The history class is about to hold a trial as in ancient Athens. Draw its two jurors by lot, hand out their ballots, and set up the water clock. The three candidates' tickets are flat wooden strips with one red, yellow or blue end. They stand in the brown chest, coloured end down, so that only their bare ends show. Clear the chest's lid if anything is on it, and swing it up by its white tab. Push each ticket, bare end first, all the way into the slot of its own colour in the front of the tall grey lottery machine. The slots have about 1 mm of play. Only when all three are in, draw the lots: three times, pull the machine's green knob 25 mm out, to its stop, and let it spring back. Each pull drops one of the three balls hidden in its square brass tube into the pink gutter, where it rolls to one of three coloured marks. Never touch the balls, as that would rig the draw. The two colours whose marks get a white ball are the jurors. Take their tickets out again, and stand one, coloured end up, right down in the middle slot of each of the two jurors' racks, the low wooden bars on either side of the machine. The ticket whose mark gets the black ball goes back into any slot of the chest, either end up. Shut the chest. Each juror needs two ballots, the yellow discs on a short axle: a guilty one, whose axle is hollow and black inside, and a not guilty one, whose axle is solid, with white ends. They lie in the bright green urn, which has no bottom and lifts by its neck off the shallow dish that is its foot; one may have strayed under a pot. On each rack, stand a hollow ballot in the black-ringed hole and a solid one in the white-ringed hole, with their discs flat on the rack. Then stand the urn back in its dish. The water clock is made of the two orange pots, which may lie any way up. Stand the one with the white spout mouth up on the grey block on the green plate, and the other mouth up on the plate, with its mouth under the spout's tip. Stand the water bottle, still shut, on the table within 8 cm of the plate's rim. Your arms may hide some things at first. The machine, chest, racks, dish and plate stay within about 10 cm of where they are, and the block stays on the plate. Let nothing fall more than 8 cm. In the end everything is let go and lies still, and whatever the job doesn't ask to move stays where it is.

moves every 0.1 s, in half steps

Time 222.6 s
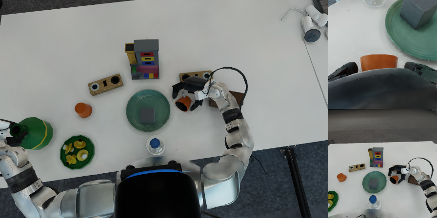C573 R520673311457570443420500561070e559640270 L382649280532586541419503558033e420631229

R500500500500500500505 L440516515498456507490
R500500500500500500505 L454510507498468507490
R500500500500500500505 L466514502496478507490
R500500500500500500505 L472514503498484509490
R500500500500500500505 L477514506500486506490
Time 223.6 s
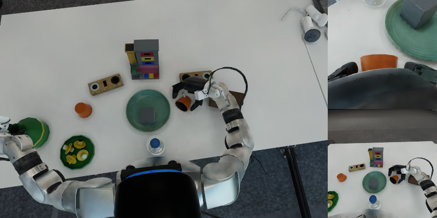C573 R520673311457570443420500561070e559640270 L373659282521587545407503537033e421633239

R500500500500500500505 L493500506501500506490
R500500500500500500505 L493500504
R500500500500500500505 L495496503
R500500500500500500505 L497496503
R500500500500500500505 L499496502
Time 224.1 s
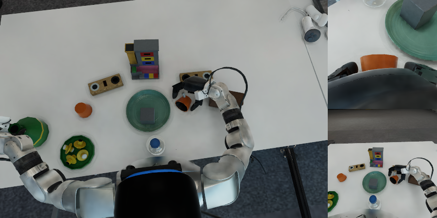C573 R520673311457570443420500561070e559640270 L372659283520587546407502537032e421633239

R500500500500500500505 L499496502
R500500500500500500505 L499496502500500502537
R500500500500500500505 L499496502500500502537
R500500500500500500505 L499496502500500502530
R500500500500500500505 L497492503499500504520
R500500500500500500505 L498494500499500504513
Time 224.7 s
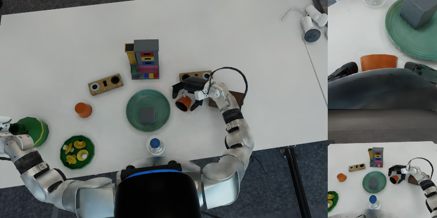C573 R520673311457570443420500561070e559640270 L373660283520587545407502537054e421633239

R500500500500500500505 L498494500500500502510
R500500500500500500505 L498494500500502502508
R500500500500500500505 L498498499500500502507
R500500500500500500505 L498498500500500500506
R500500500500500500505 L500500498500500500505
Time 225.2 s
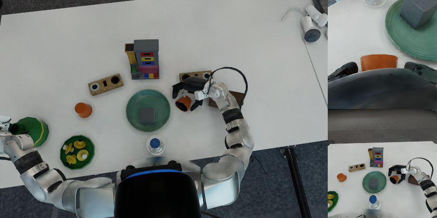C573 R520673311457570443420500561070e559640270 L372659283519587545407501537058e421633239

R500500500500500500505 L500502498500500500505
R500500500500500500505 L500500500500500500505
R500500500500500500505 L500500502502500500505
R500500500500500500505 L500500502502500500505
R500484500500500500505 L499484494500500500505
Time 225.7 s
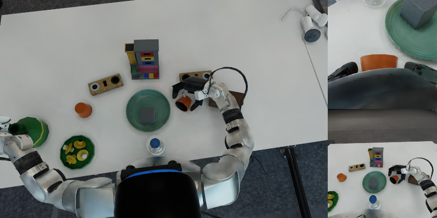C573 R520673311457570443420500561070e559640270 L372659283519587545407500537058e421633239

R500470500500500500505 L497470486500500500505
R498458500500500502505 L495460479500500498505
R498454500499500502505 L492460477501500498505
R496468501499500502505 L497474486501500498505
R497482503500500502505 L499490494501500498505
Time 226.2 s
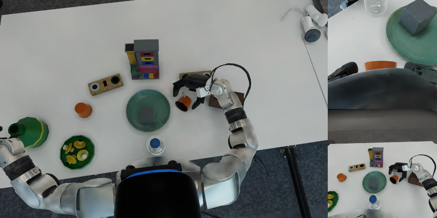C573 R520666311457569442420501560070e562638270 L371652279519587545407500537058e419629235

R504466509504510499505 L523462494498524499500
R512444516505518497505 L542426487493548498500
R522422523507532494505 L563430488492570500495
R528414528506542492505 L575456494493580496495
R534410537510552489505 L580488490495586495491
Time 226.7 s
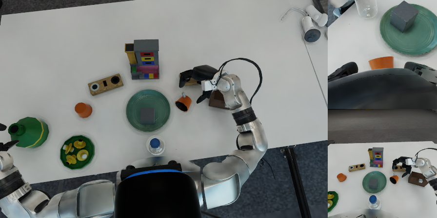C573 R525654315451574454434503575070e566633268 L381643275535590526430507571058e419625226

R539410540511558487505 L578500489495586497493
R544430545513562486505 L577518485495586497489
R551448547513566485505 L577530485493586498492
R535472533510544491505 L574552482493582496489
R521486518505524495505 L569568481493580496492
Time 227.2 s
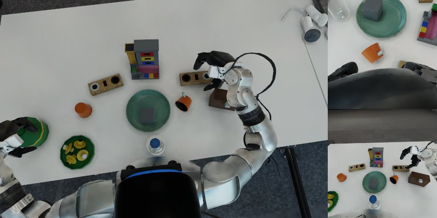C573 R532642323445581479467502594071e569627269 L397650272544590493487513598045e421627220

R508496506503508497505 L557580482493564496492
R505496505503504497505 L546580487495550495495
R505496503503502497505 L534580489497538497495
R505496505501502498505 L531582490495534497500
R503498503502502500505 L518554491497520497500
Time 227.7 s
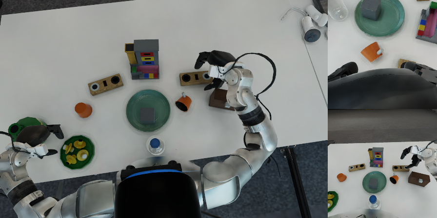C573 R533641324445581481469501595071e569627269 L406667270539588475522517596038e422632222

R503498503502502500505 L508526492498508499500
R502500501500502500505 L503506495
R502500501500500500505
R502500500500500500505
R500500500500500500505
